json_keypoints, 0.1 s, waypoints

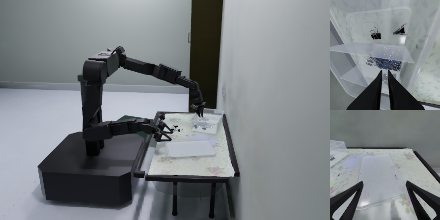R 438 -217 105, 93 1 -37, 2 -100 1, 99. L 615 213 70, 27 -4 -96, -94 21 -28, 13. Camera 598 -1754 828, -12 93 -34, 99 12 0
{"right": {"points": [326.7, -218.8, 149.0, 437.0, -157.4, 104.1, 439.3, -276.6, 105.2]}, "left": {"points": [581.9, 217.5, 185.6, 599.5, 216.1, 65.8, 630.1, 209.1, 74.9]}}

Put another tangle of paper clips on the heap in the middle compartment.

{"right": {"points": [326.0, -219.3, 146.3, 436.3, -157.9, 101.4, 438.6, -277.1, 102.4]}, "left": {"points": [549.0, 211.1, 235.8, 561.6, 207.7, 114.0, 606.5, 196.9, 128.6]}}
